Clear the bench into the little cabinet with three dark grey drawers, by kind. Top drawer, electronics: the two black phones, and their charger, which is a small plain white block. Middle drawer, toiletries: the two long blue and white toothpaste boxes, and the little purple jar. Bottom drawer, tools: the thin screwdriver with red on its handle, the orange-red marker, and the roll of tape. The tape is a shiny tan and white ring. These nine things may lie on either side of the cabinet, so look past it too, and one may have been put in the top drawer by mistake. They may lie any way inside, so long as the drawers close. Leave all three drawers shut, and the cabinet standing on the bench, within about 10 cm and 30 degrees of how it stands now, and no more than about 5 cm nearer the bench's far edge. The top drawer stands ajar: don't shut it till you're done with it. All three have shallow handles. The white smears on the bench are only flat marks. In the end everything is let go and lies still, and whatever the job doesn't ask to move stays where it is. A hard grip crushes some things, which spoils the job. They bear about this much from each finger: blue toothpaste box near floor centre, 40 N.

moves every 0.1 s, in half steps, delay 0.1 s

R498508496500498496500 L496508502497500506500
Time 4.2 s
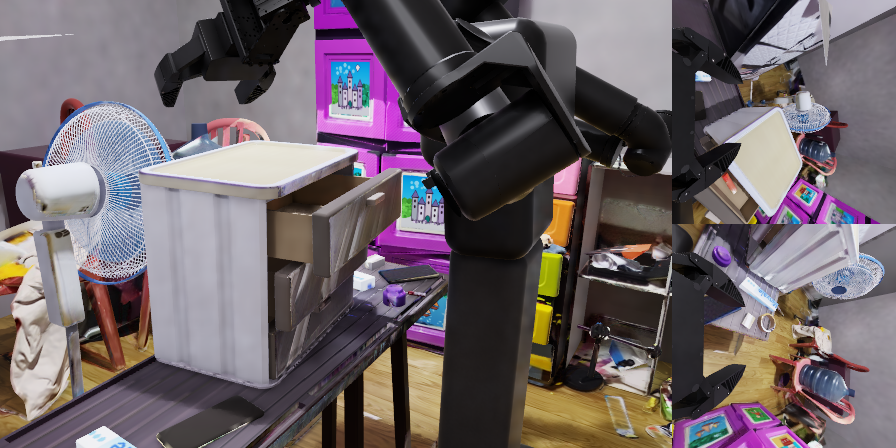C517 R556582605421557522527501596094e663544532 L454517442452558565581501559095e538524377

R495516492499494494500 L492516505493500511500
R488532481499488488500e523478560 L487538511484502521500e556510503
R486548475498484482500e525476582 L479552516477502534500e575520510
R487560467496480478500 L486574519469504539482
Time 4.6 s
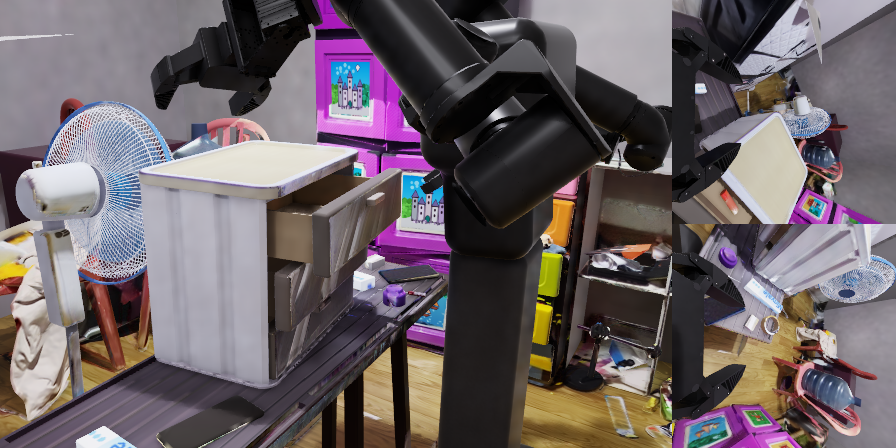C517 R554585603423561519523500597094e665543538 L451520443445556562580513559095e543525378

R485564465496478476500 L486580525466508545482
R483562465498478476500 L498580524469512543474
R483560465500478478500 L508576523475514536482
R483560463500478478500 L513568515479514536481
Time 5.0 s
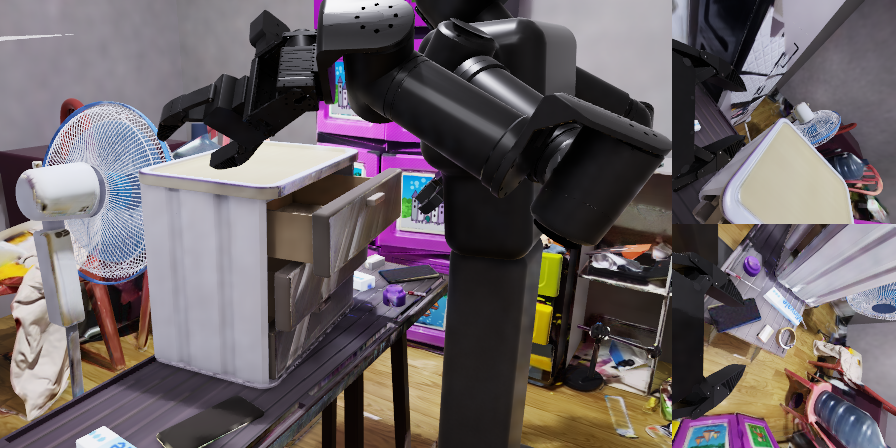C517 R551599595434575505506499600094e665543558 L446534445427546550568557546072e565531384

R485560461500478478500 L517564515481516536488
R483558461500476478500 L522562504485518533483e558480525
R485560463500476478500 L528558502489520533488e540482517
R485560463502478480500 L534558493491524533482
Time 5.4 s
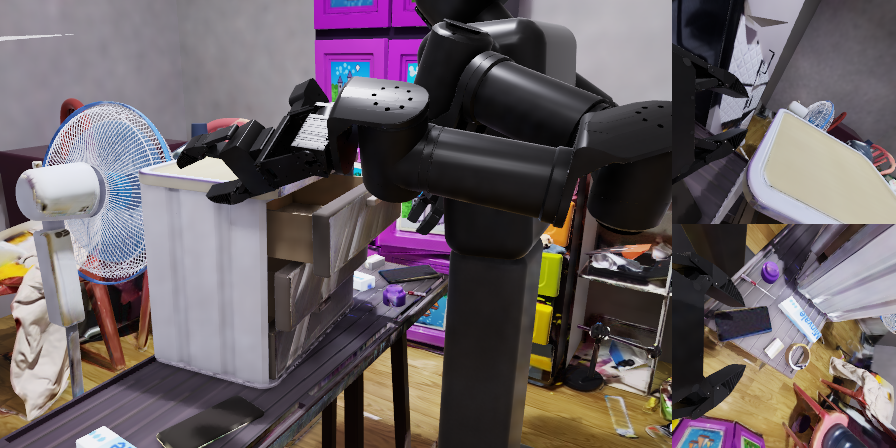C517 R549612588447585496490499599094e657546575 L449544448422531555551581528052e579531390

R489560461502478478500 L536554493493528535487
R489558465502478480500e435514566 L537548489495530537489
R488554471503482484500e438512553 L539544491495534537494e461520485
R497542484501490490500 L543540488497542534500e436522473
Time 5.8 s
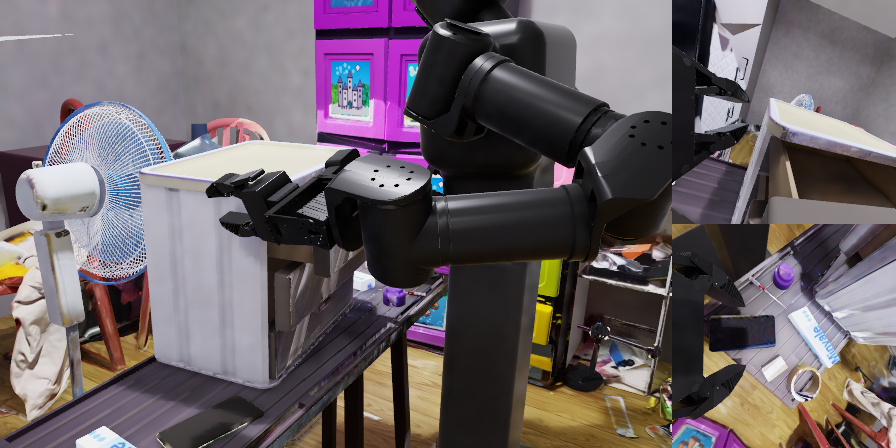C517 R546624580462592490475500597094e646549588 L458553448430513570531594513036e578534392

R498528494 L547540488497548530500
R500516502 L541534487498546528500
R500506502 L537524489500546526500
L525514492502538518500
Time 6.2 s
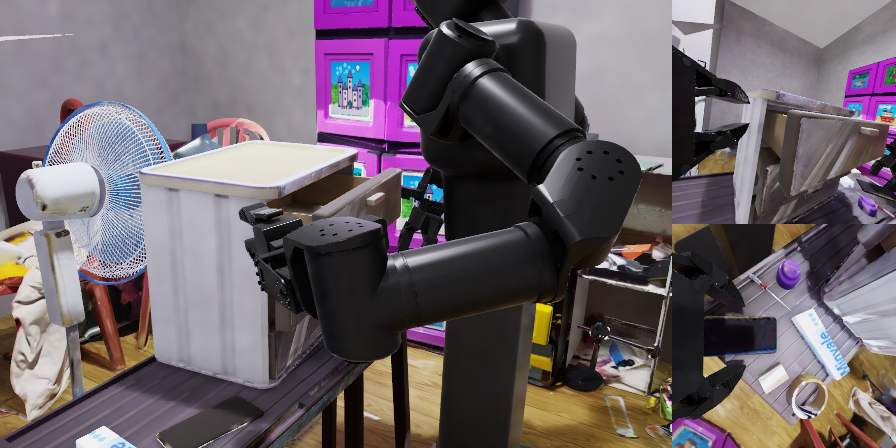C517 R546629579465593489472500596094e642550591 L470562447458502591512599503035e563541388

L511506493501528512500e435514493
L514504495501524508500e449500490
L518504498499524506500
L516506499501524506500
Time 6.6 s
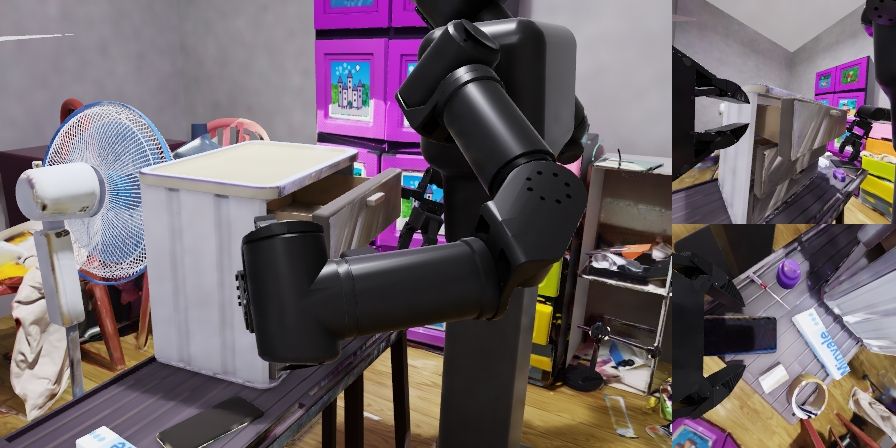C517 R546629579465593489472500596094e642550591 L474564446479499598505600502035e549544387

L520506498499528506500
L526510500496532504500e454456474
Re499492510 L528512500496534504500e449440470
Re499490510 L526512500496530500500
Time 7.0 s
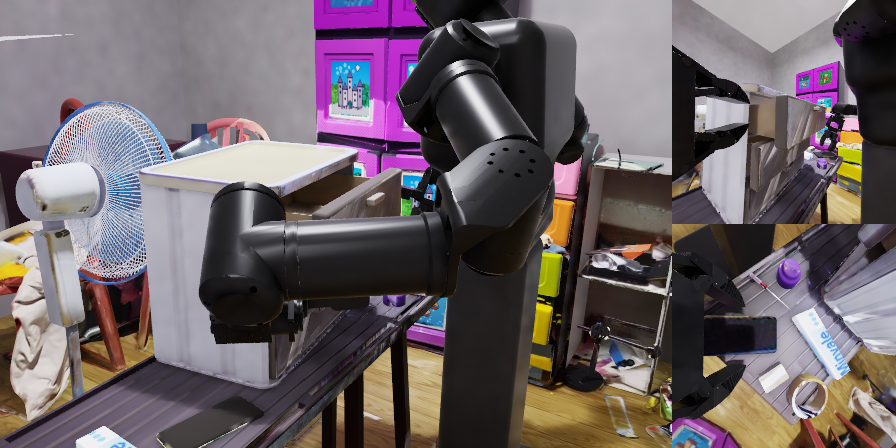C517 R546629579465593489472500596094e642550592 L478565445499499600500600501035e540539383

L522510500498522498500
L510506501500510500500
L504504502e493480493
Le496482494
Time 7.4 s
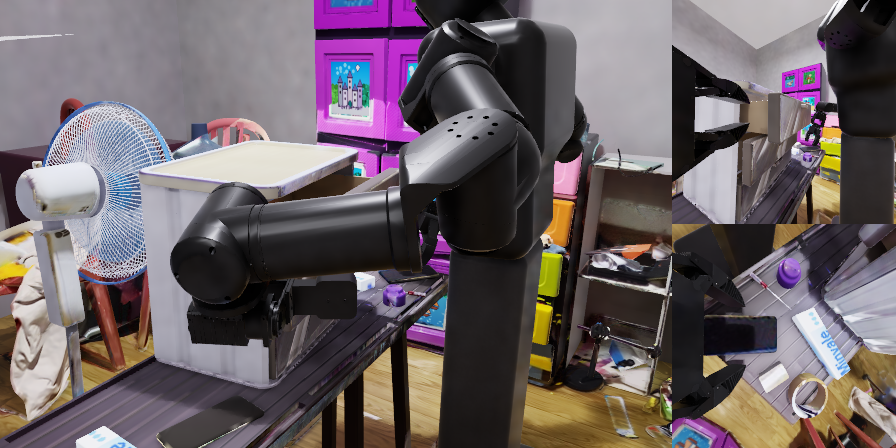C517 R546629579465593489472500596094e642549593 L481566445511499599500600501035e534532380

L502504498
hold
hold
hold
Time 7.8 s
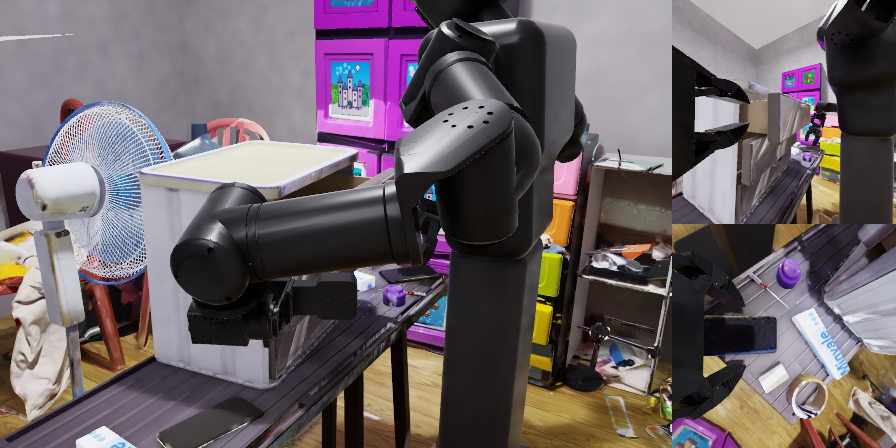C517 R546629579465593489472500596094e641549593 L481567445512500599500600500035e534530379

R498510498 L507500509
R496522496 L512502519
R496530496 L523500536e514486495
R494534497500502500500 L530500550e517476491
R496530498 L539506533
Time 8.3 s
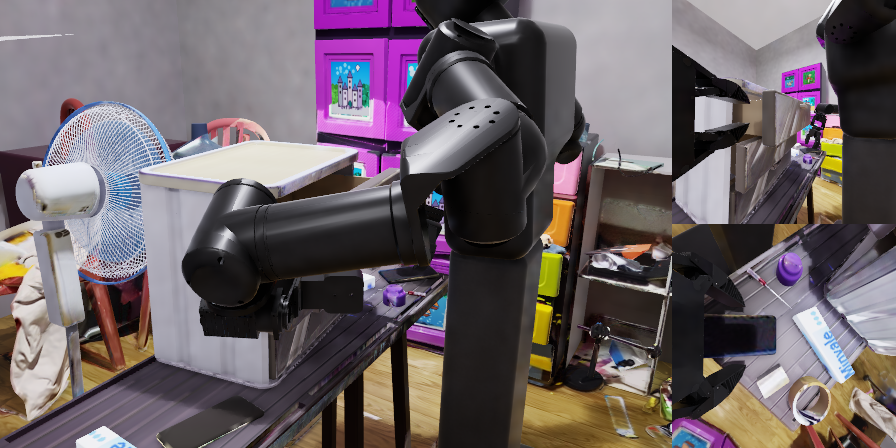C517 R545634579464593490472500596094e641550592 L484566451511500599499600501035e536530379

R500524498 L538502517
R500512500500500500467 L540500499
R500504498500500500467 L543498484e535464491
R498500500500500500471 L548500478e537454489
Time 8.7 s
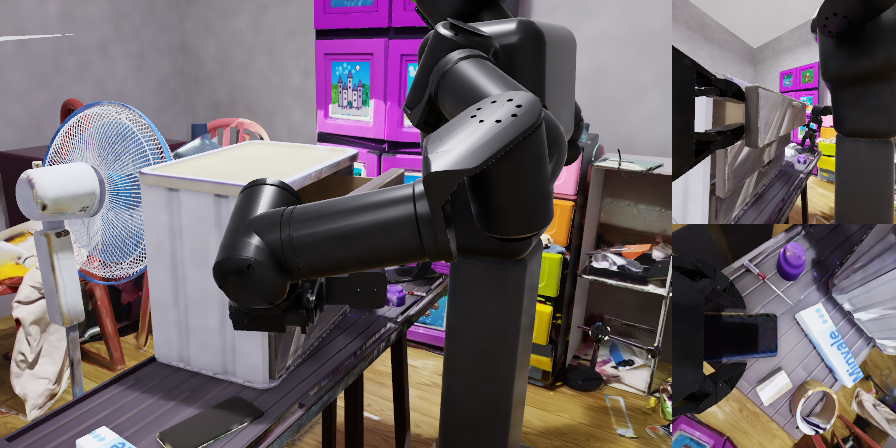C517 R545637579465593490472500596086e640552592 L491567453511499599499600501035e542527378

R500500500500500500482 L556502477
R500486498498500500481 L550500480
R500474496498500500481 L543498482
R495454486494492504490 L533498485
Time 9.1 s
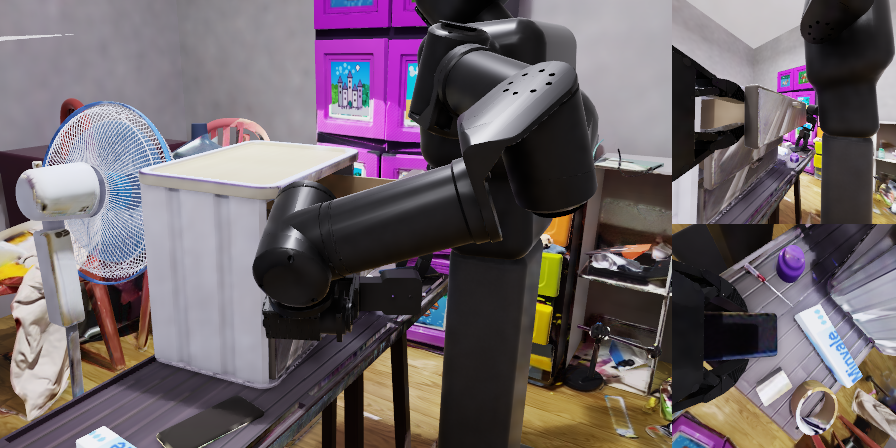C517 R545637578465593489472501596081e640551592 L500567449512500599500600500034e549522377

R492442477488484505490 L527498488e520476498
R490450481490486505490 L521498492e514476499
R489464491494492504490 L517500493
R494482495496496502490 L510500495
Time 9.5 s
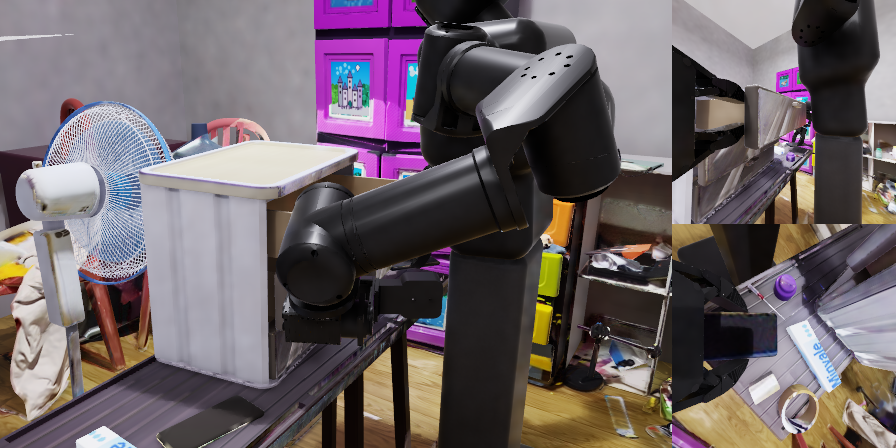C517 R544627574464591480465507593081e641547596 L506567446512500599500600500034e554518377

R498492498 L504500498
R498496500
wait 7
R498490494498498502490 L493500493
R497480490494494502490 L489500483
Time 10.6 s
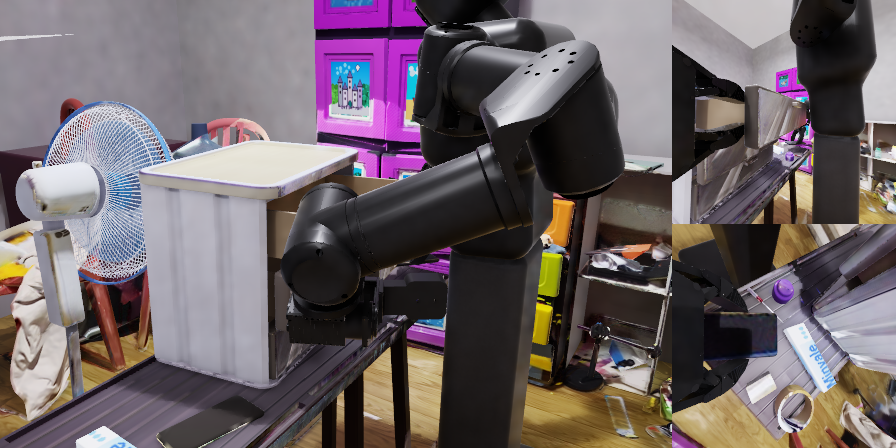C517 R544625573463590478463508593081e641546597 L507567446512500599500600500034e554517377

R496458480488488503490 L473504464496498498500
R494440472486484503490 L462510449494496499500
R489414461482480504490 L448532454480490496500
R486394455478476506490 L439554463465484491500e463482493
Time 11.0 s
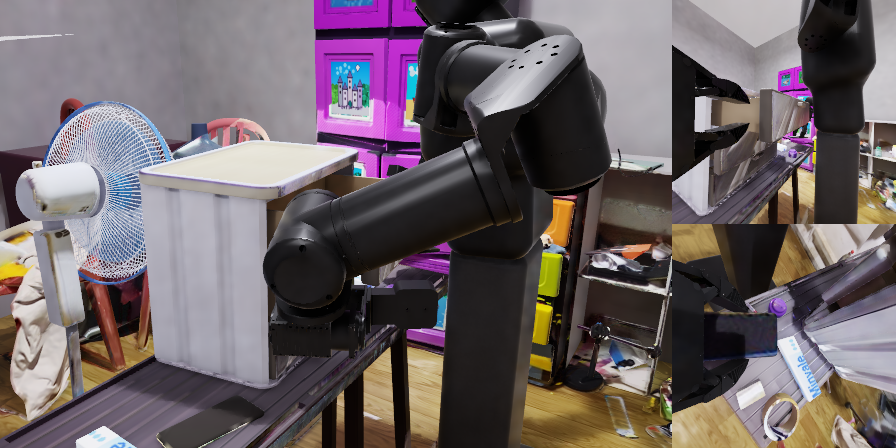C517 R543615567465587465454516587081e640542600 L501569438509504599501600496034e550516376

R482382455478478506490 L436560475461480489500e465484495
R484382453478482504490 L442568481457480488500
R484390455482488504490 L447564488461482487509
R485398459486492503490 L447558492465484489509
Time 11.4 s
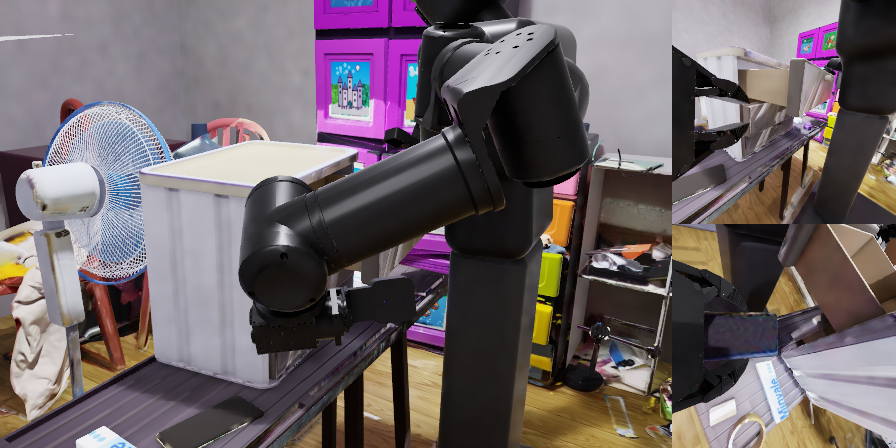C517 R541592556470578446442530575081e635540605 L489583434497533594512594468035e544514376

R487418467490494503490e443520515 L449560494463484487519
R488438477494496502490e447512514 L451562494461484485515e462470497
R491452485496500500490 L451568492458482481524e452464498
R490452481494500501490 L453572492456482478518
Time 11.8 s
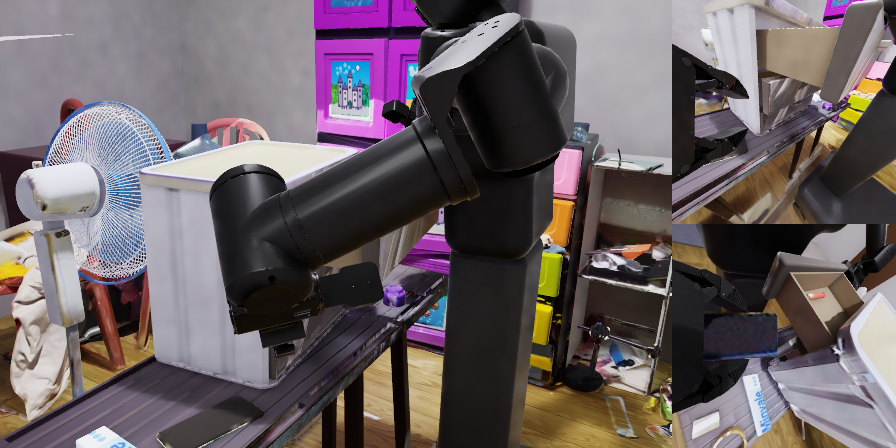C517 R540576548473574438438536570081e624544607 L478595433490559580526580445055e537511375

R490450479496500498490e461462535 L451572494454482474526
R492450477496502496490e474428548 L450572496449482472519
R490446471496504494490 L450568500449480472523
R493448462497506492490 L450562502451480472515
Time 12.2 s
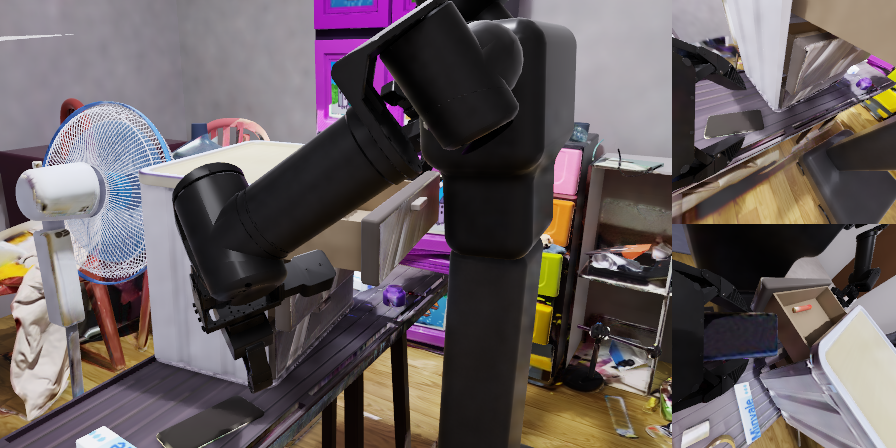C517 R539565542473571435439540569081e617536614 L466611430493585553549549428082e524507377

R494464470499506494490e474434528 L452558502453482472509
R494482480502504496490e481458518 L452554504453482472500
R499494490 L462548503460484479500
L470540505469488485500
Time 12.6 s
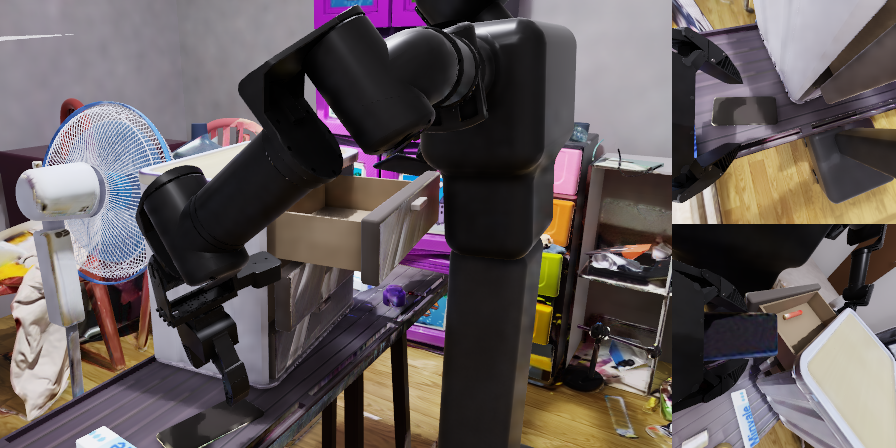C517 R538558536473572436443542571081e612525619 L457623430507598520566511426095e508509383

L486534499483492491500
L496530500
L503520494
Re504490502 L502508498
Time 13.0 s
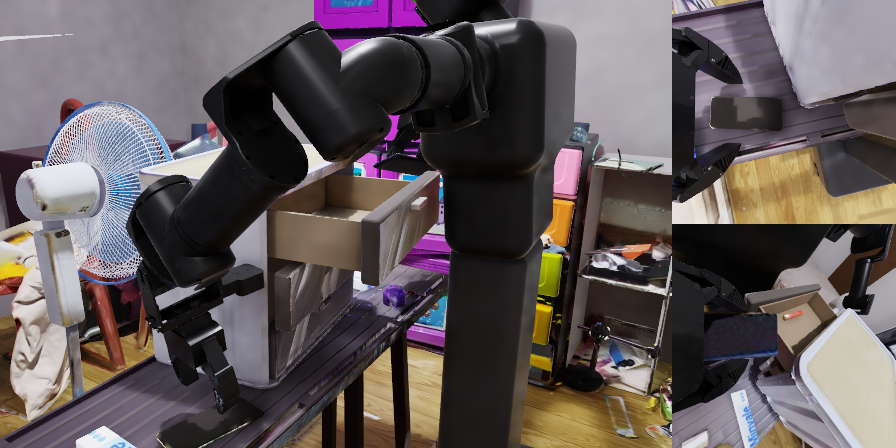C517 R538558536474572436443542571081e612524620 L454629430511599511570500428095e499511388

Re504490502
hold
hold
hold
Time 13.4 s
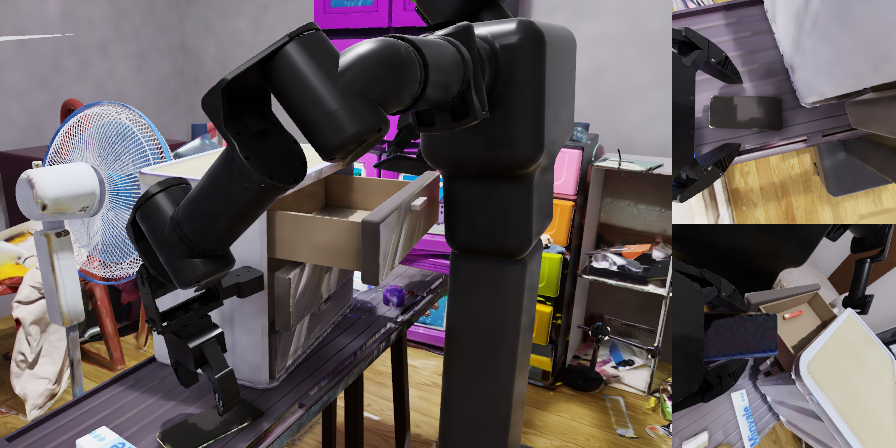C517 R538558536474572436443542571081e612523620 L454629430511599510570500428095e499512388

hold
hold
R497494492500502498490 L500510500
R495486482500504496490 L500520500502502500500
R489474459501508490490 L500528498
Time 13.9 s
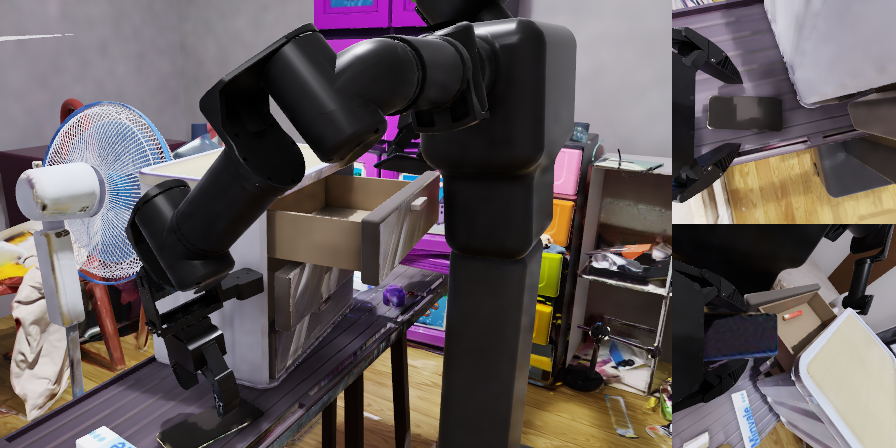C517 R538557535474572436445543571081e609522620 L453631430511599511570500428095e498512389

R483468443503512486490 L500532496500502498500
R476472430510514477490 L502528498498502498487
R470476424516518471490 L502522498498502498487
R459496419523520466490 L502512498500500500460
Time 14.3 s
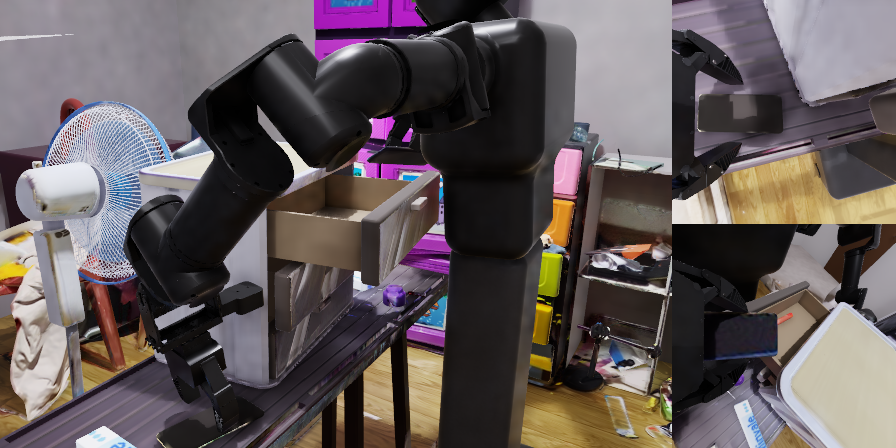C517 R533551523477578442459546579081e590520620 L453636430512599511569500427090e494514391

R447512420529524463490 L502504498500500500463
R446526436528524474490 L502502498500500500474
R444536457527524486490 L502500498500500500483
R446544474526522496490e428462450 L502490496500500500483
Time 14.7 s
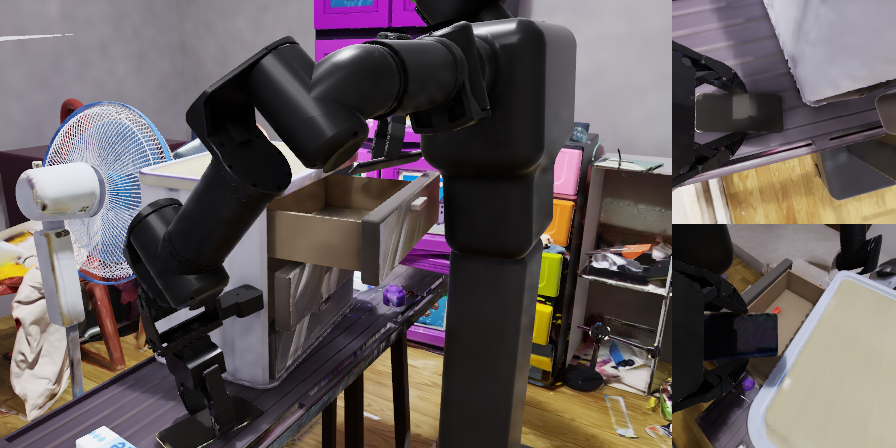C517 R522553508486591462484536592081e559514609 L453637430512599511568500427069e494514392

R447548484524518504490e444458457 L504478496500500500482
R456548498523512512490 L510454495504494498490
R466548501521508514490 L512438495510490497490
R476554504521504516490e472474472 L510450495508490499490
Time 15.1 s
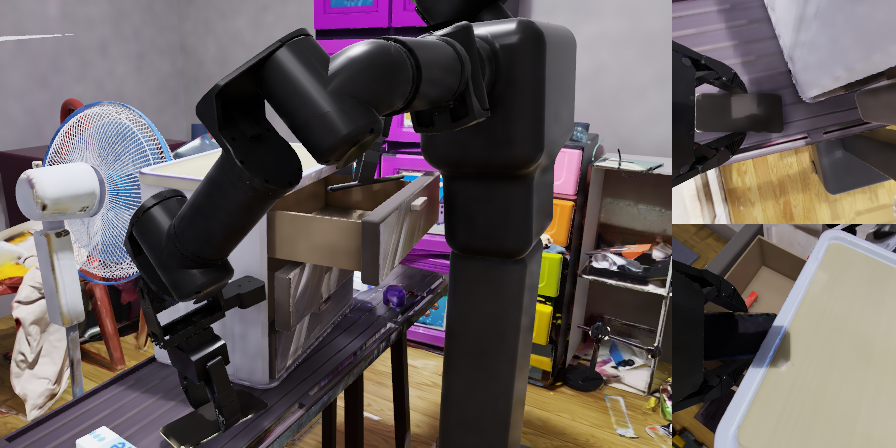C517 R512563506478595480495520598081e547509600 L456632429514598512570499429069e498512389

R481560508524498520490e471466470 L506464499506494499490
R489556513524494520490 L500480504
R497552512519494514490 L494490502
R499536508511496507490e487480483 L496496502
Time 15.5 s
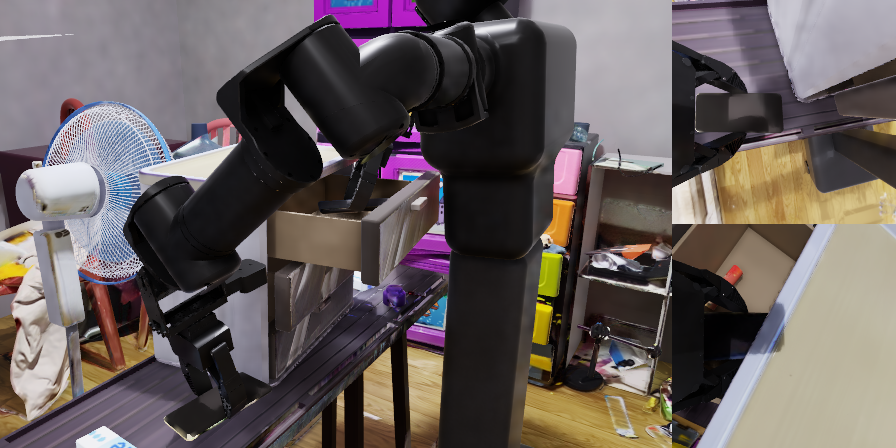C517 R508574507465593494492504600081e542506595 L458626428514598516573501432069e503510385

R502524504e491472489 L496496502
R498508504502500502514 L496496502
R500504502502500500509 L496496502
R498500500500500500507 L496496502
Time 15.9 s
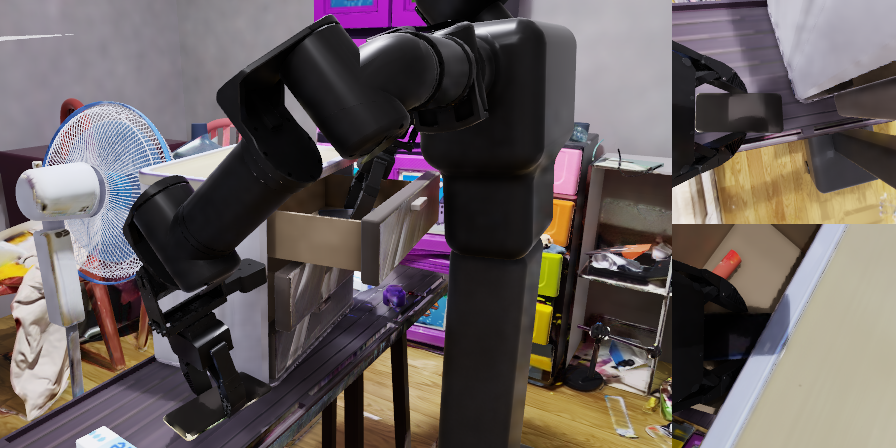C517 R508578508463593496491501600084e541503593 L457626428514598516573501432069e503510385

hold
hold
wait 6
R502488502 L504490498500498500490
R502476500 L508480497502496500490
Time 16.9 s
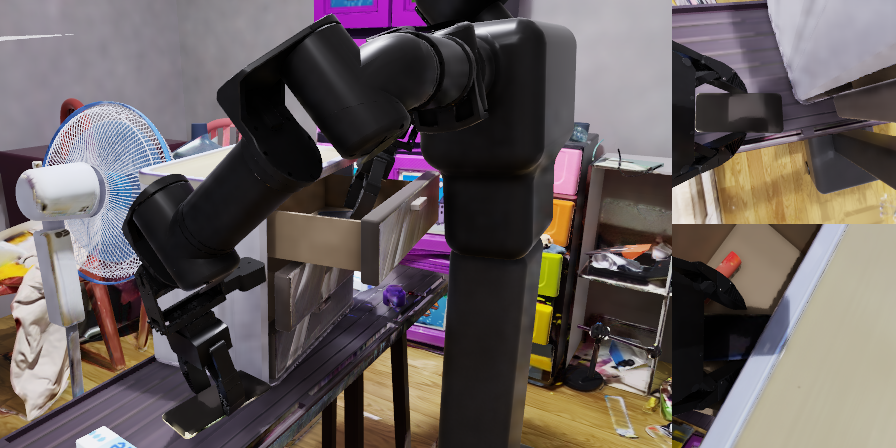C517 R508577507463593496491501600088e541502593 L457625428514598516573501432069e504510385

R517454493489502493479 L516456495506492498490
R531438485477504488479e527470530 L523436492508490495490
R534420503473506494476e553470556 L531414491510486497490
R534410525474506498486 L538400495512484497490
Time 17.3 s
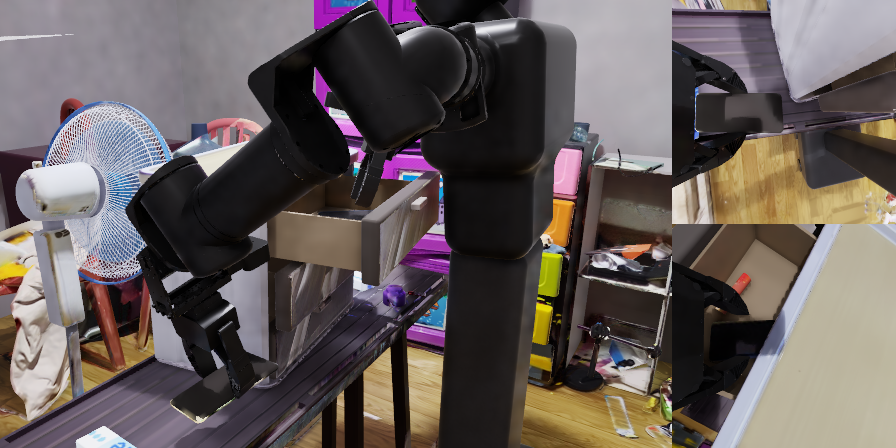C517 R511570507469594489494509599073e544499597 L461617427515597520576501436069e511508381

R534430545480508502494 L540390497512484497490
R529448558487510507500 L540386501512484497490
R532474570490512505504 L543384506510484495490
R531490580494514504505e611524557 L545382508506484496490
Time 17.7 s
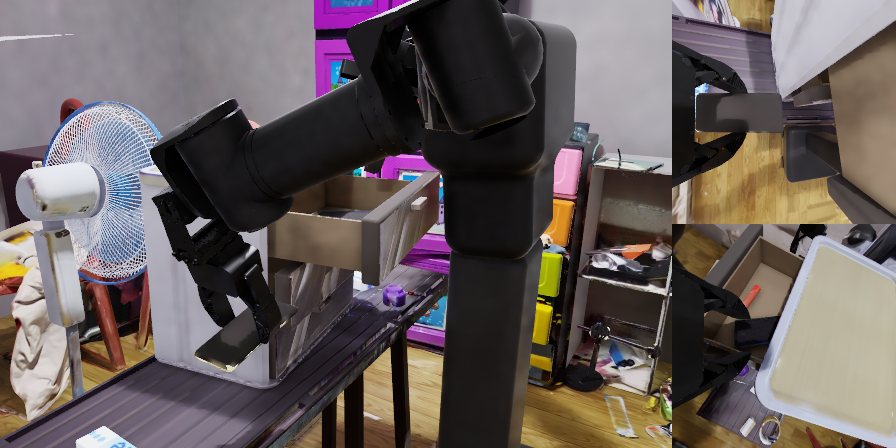C517 R519555518466592479502523597061e564497613 L471592426516594531585503447069e533502376

R530514592500520500518e616534546 L546384516504484496490
R526530600502524498516 L548386520501484494490
R520548595502524496516 L549402528498486494490
R515562587503522494509 L545416536496488496490
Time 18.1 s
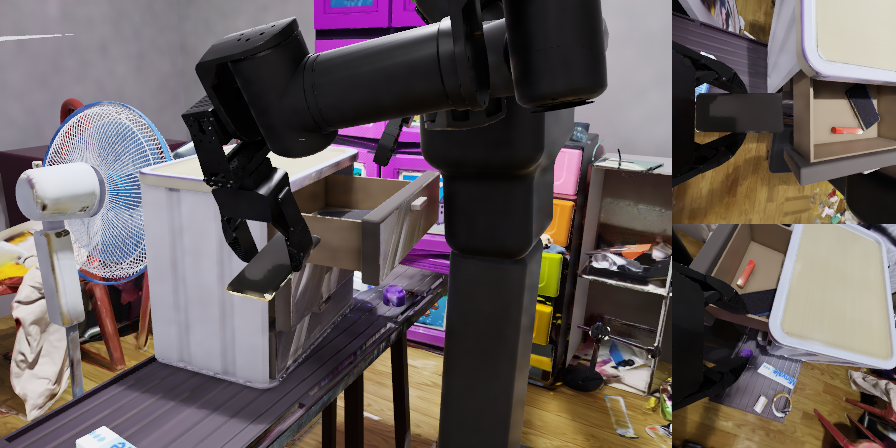C517 R523558539463592485517523596077e587502622 L481568430517592536591500458069e549496376

R513582585505524492505 L553428556492488497490
R507594586507526491500 L558432571488488497490
R507602584507528491500 L557446584486492497490
R505606584507528491500e536548495 L549460584484492497490
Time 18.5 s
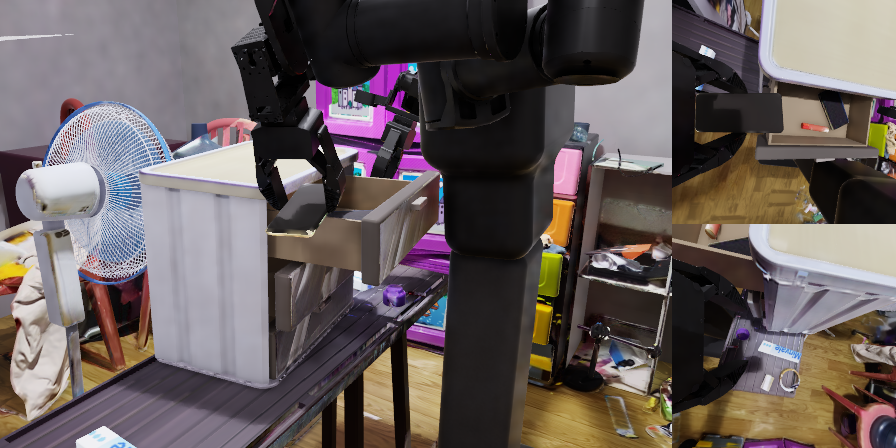C517 R525575558464593497534516592083e602508623 L492553442517593533594495468069e555491378

R505608584507528491500e530548494 L541476581484494501490
R503608582507528493500 L533484578484496503490
R503608582510528495500 L526496566488496505490
R507610584510526497500 L519502557493496507490
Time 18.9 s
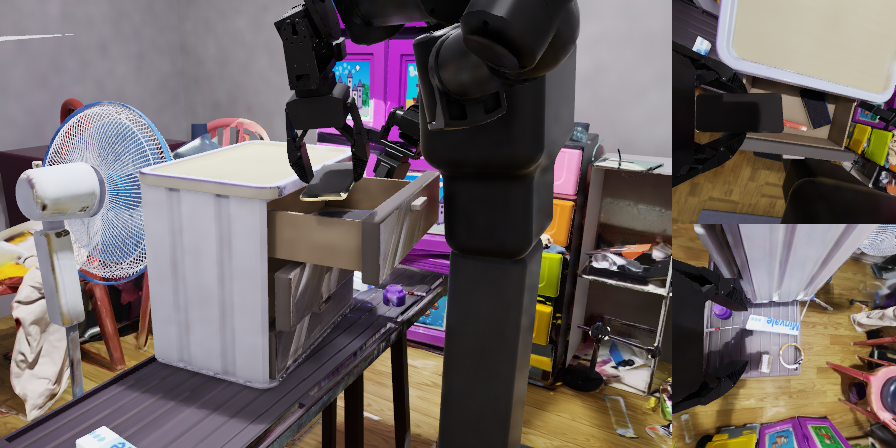C517 R524596576468594511553508584083e607516622 L501548459516595525596490475069e537488378

R507606580508524497500 L512508543495494506490
R509604578510524497500 L505510536497494506490
R505588562508520499500e495542490 L505514532498492504490e454456530
R506574546506516499500e497540488 L502518528500490502490e512416521
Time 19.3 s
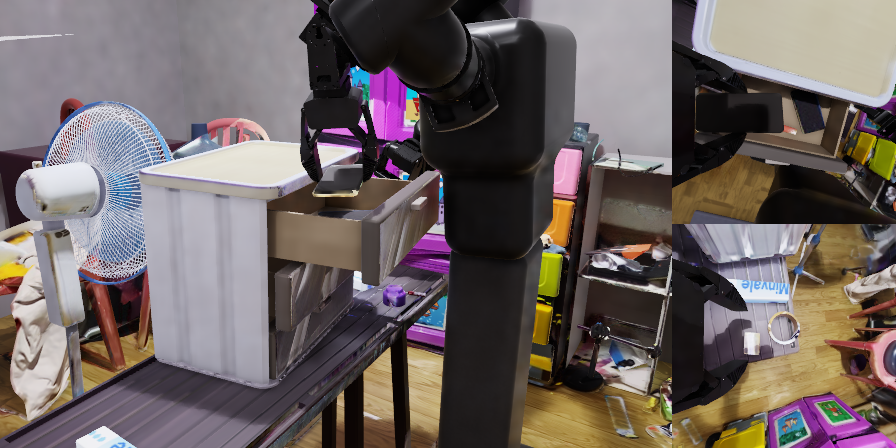C517 R525616594472593523567502574083e607523620 L504550469511597523598494480069e513487383

R500550524502508500500 L502536522498482500490
R498536504 L502548524498476500490
R496518496 L501550516498470498490
R499508494 L499552508498468498490e497442536
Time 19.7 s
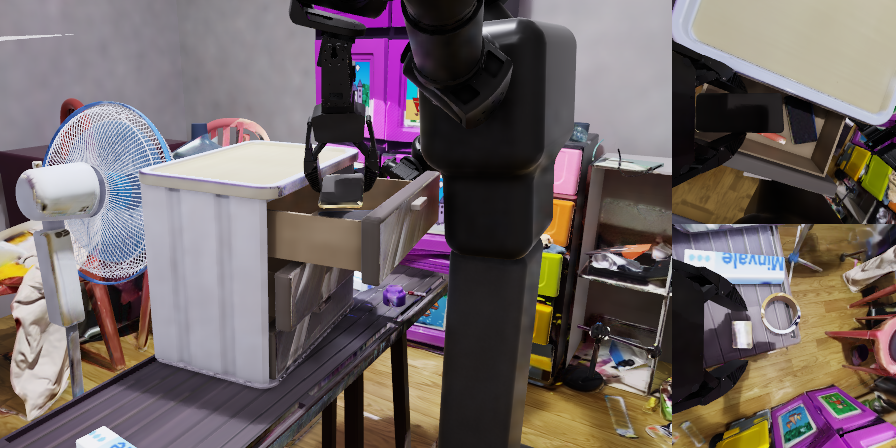C517 R526626599474593526571500570083e606527619 L504557475504597526600497495069e515471388

R498502494 L494550504498466496490e489458533
R498502494 L494548501498464494490
R498500494 L488542499496462494490
R498500494 L486538497494462495490
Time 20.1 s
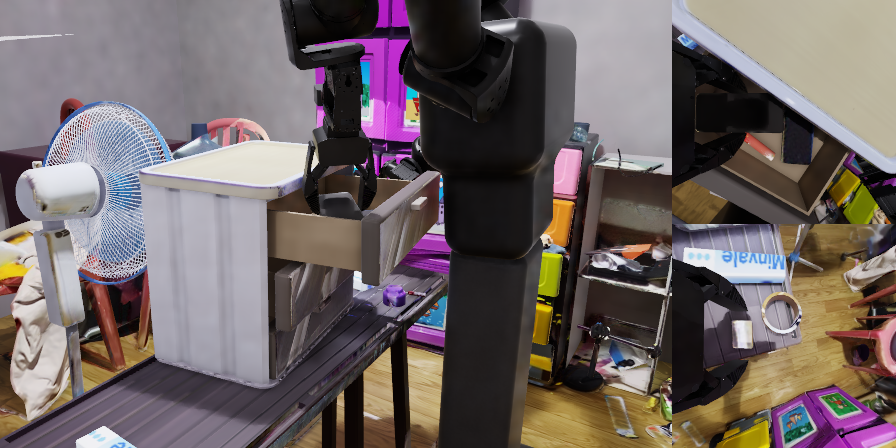C517 R526626599474593526571500570083e606528619 L502566477499597526598496520069e513463395

R498500496 L486534495494460497490e461504519
L486532495492458497490e459516513
L490528497492460497490
L488526497490462499490
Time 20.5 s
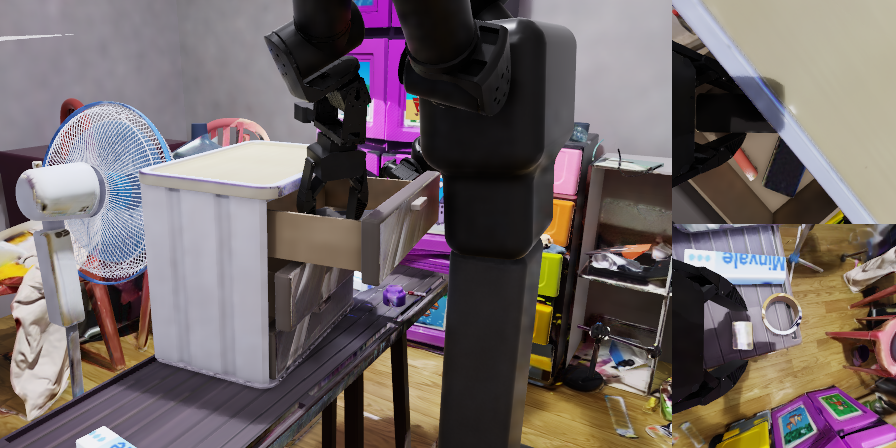C517 R525626598474593526571500570083e606528619 L498572476493598520588496548069e506463399

L492520495490470499490e460532503
L498518494492476499490e461548491
L500516502498486498490
L502518500
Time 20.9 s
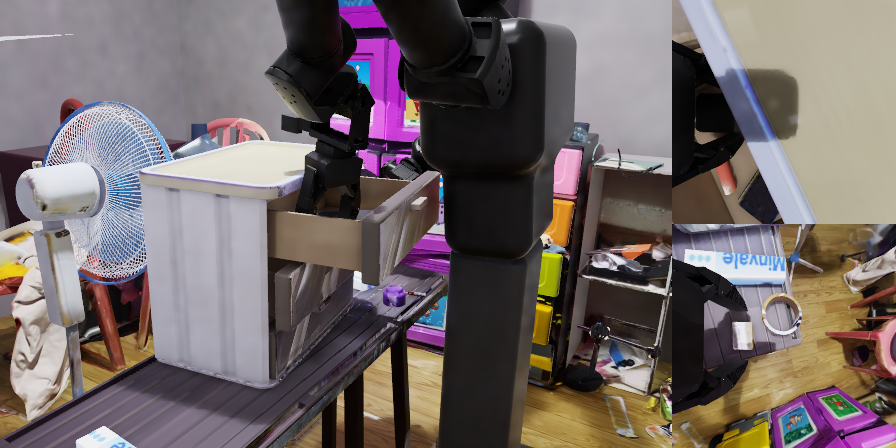C517 R525626598474593526571500571083e606528619 L496576476490599512576500566069e499467400

L502512498498500500514e485538487
L504506498498500498509e491532487
L504502502502500498507
hold
